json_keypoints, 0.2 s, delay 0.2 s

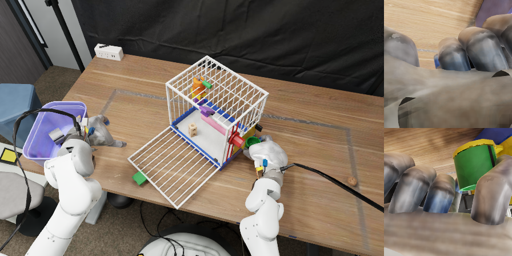R 584 -155 70, 50 47 -73, -67 74 2, 52, tips -51 -139 220, -57 -213 221, -19 -163 137, 1 -168 131, 22 -172 125. L 454 311 178, 26 -22 -94, 61 79 -2, 92, tips -53 115 214, -58 226 215, -11 152 137, 10 155 132, 31 158 127. Camera 35 -43 880, 58 12 -80, 21 -98 0
{"right": {"points": [524.1, -212.0, 157.2, 608.3, -181.8, 69.4, 559.7, -128.6, 70.7], "thumb": [-51.2, -139.2, 219.9], "index": [-56.6, -212.9, 221.0], "middle": [-18.6, -163.2, 136.6], "ring": [1.3, -167.7, 131.3], "little": [21.9, -171.8, 125.4]}, "left": {"points": [423.2, 337.1, 291.0, 488.4, 355.0, 177.2, 420.2, 266.4, 179.1], "thumb": [-53.4, 114.8, 213.5], "index": [-58.2, 225.6, 214.6], "middle": [-10.8, 152.4, 136.8], "ring": [9.7, 155.0, 131.8], "little": [30.6, 158.3, 126.8]}}

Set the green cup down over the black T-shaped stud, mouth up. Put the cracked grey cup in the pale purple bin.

{"right": {"points": [507.9, -187.3, 155.7, 593.4, -175.6, 68.4, 572.4, -128.3, 69.6], "index": [-56.1, -212.1, 221.0]}, "left": {"points": [423.2, 337.1, 291.0, 489.4, 356.2, 177.3, 419.5, 265.4, 179.1], "index": [-58.1, 225.4, 214.6], "ring": [9.7, 155.0, 131.7]}}
